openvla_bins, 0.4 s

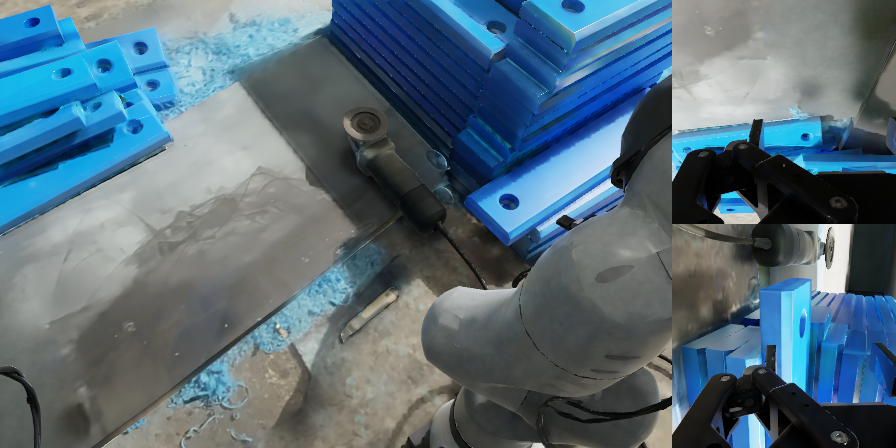R 364 22 939, -55 -45 70, -19 -75 -63, 70. L -460 138 598, -23 17 96, -87 40 -28, 88. Camera 937, 0 -56 -83

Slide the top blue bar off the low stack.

108 131 165 165 108 145 193 128 128 128 128 128 128 255
